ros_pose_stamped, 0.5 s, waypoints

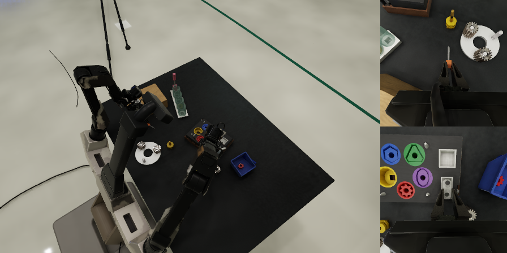R 432 -128 58, 50 14 -86, 26 -97 -1, 19. L 211 207 71, 26 -72 -64, -94 -35 1, 11. Camera 47 -473 1038, 30 46 -84, 83 -56 -1
right_pose: {position: {x: 0.4317, y: -0.1276, z: 0.0582}, orientation: {x: -0.956, y: -0.124, z: -0.265, w: 0.037}}
right_gripper: {position: 0.0194}
left_pose: {position: {x: 0.2114, y: 0.2074, z: 0.0712}, orientation: {x: 0.745, y: -0.517, z: 0.344, w: 0.244}}
left_gripper: {position: 0.0112}

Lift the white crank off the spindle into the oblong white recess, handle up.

right_pose: {position: {x: 0.4319, y: -0.1281, z: 0.0519}, orientation: {x: -0.956, y: -0.126, z: -0.262, w: 0.037}}
right_gripper: {position: 0.0000}
left_pose: {position: {x: 0.2113, y: 0.2076, z: 0.0711}, orientation: {x: 0.745, y: -0.517, z: 0.343, w: 0.243}}
left_gripper: {position: 0.0000}
